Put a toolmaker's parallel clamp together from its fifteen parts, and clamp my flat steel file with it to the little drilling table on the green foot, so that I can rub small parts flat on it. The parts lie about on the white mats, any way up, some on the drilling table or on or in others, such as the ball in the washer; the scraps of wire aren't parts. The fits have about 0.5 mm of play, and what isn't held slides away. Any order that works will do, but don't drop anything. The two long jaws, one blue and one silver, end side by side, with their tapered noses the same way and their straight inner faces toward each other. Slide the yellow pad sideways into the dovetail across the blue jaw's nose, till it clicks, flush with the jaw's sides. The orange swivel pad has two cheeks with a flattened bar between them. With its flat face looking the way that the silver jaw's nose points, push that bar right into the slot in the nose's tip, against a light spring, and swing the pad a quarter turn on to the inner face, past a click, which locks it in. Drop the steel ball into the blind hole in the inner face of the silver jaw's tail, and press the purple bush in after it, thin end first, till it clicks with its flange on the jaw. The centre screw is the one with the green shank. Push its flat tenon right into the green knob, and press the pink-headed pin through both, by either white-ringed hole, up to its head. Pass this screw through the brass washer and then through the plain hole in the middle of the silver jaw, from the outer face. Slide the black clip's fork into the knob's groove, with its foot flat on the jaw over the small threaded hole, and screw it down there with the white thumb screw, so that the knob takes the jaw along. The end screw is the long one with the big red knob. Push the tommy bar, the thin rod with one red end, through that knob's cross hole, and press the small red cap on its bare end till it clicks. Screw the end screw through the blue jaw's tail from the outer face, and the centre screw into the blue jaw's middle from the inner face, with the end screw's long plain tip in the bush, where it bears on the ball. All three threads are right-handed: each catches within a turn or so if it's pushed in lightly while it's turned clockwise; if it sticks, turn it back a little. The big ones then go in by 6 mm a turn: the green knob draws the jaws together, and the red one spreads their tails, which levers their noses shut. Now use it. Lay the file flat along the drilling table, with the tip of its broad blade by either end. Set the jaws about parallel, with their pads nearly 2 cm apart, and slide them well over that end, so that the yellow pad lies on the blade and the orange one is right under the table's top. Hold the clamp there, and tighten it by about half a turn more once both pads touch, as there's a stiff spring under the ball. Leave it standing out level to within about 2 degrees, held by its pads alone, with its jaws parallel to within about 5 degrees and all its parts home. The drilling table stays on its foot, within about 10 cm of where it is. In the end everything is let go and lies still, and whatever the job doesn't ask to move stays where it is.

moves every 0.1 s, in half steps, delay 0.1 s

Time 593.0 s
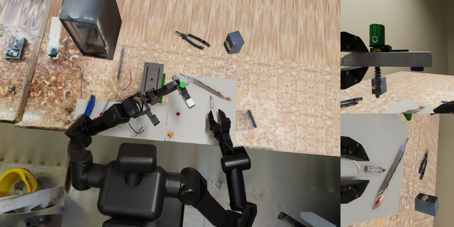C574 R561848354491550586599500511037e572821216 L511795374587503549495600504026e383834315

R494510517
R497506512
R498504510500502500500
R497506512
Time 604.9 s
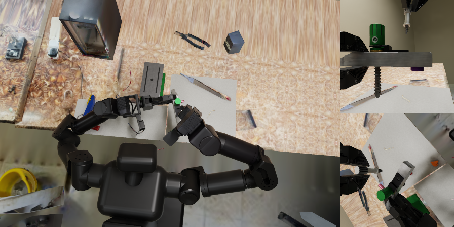C574 R522783336513588547427476564016e587753268 L507809359597509521489599506026e370829313

R478500497498492491490e483464502
R482500498498494491490e482460496
R487498501500494492490
R489498502499494494490
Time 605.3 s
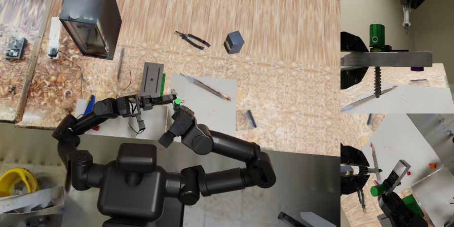C574 R517783335515587546422482560016e583747270 L507809359597509521489599506026e370829313

R490504500
R492508500498498498490e490476491
R492510500e489474487
R496506501499500496490
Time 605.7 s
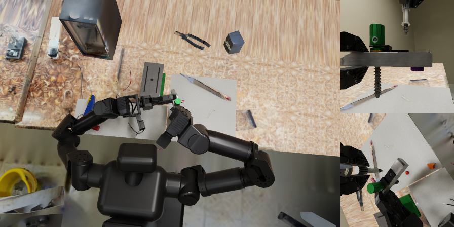C574 R515784335516587546420484558016e582744270 L507809360597509521489599506026e370829313

R496508501
R494508501498498498490
R494508499e492482488
R496510499e491480486
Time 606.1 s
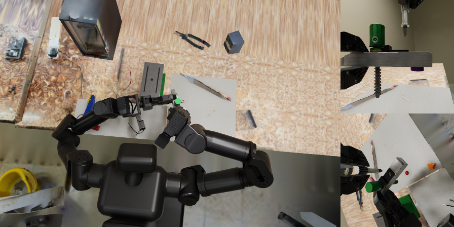C574 R513785335517587546419485557016e580741270 L507809360597509521489599506026e370829313

R500506500501500496490
R496506499
R494506501500498498490
R496508501
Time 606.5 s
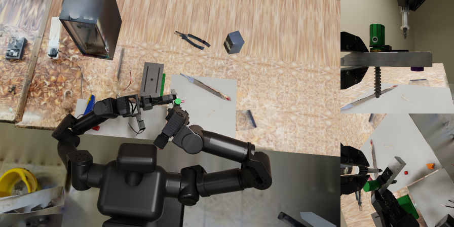C574 R512786335518587546419486556016e578738268 L507809360597509521489599506026e370829313

R498506500e492486490
R500504500e494486490
hold
hold
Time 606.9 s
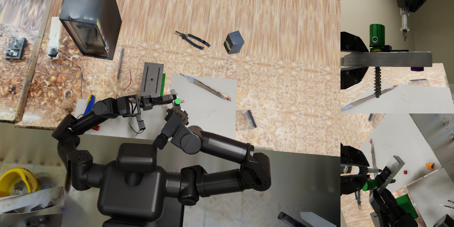C574 R512787335518587547418487556016e578737267 L507809360597509521489599506026e370829313

hold
R513496499
R523490499500504500490
R529488500502508500490
R529488500502506500490
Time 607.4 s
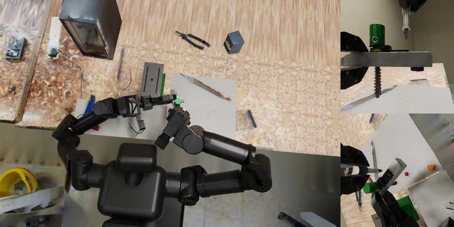C574 R514786335519587546419487557016e579738266 L507809360597509521489599506026e370829313

R529488498502506502490e511506472
R531488499502506502490e510504467
R531486499502506502490
R527488500502506502490
